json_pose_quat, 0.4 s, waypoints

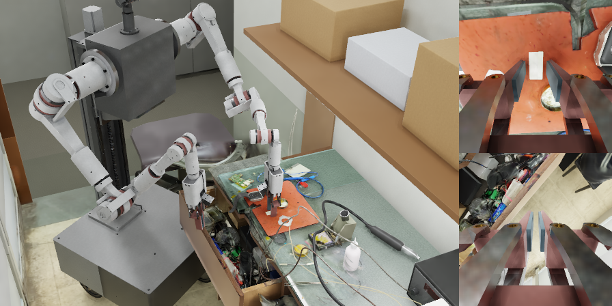R 478 -256 108, 8 2 -100, 20 -98 0, 7. L 585 26 20, 0 1 -100, -77 64 1, 29. Camera 1298 -1298 1292, -46 68 -56, 83 56 0
{"right": {"position": [0.478, -0.256, 0.108], "rotation": [0.004, -0.994, -0.099, -0.043], "gripper": 0.007}, "left": {"position": [0.585, 0.026, 0.020], "rotation": [0.003, -0.426, 0.905, 0.004], "gripper": 0.029}}

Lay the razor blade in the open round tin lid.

{"right": {"rotation": [0.005, -0.994, -0.101, -0.043]}, "left": {"position": [0.586, 0.025, 0.021], "rotation": [0.000, -0.433, 0.902, 0.004], "gripper": 0.008}}
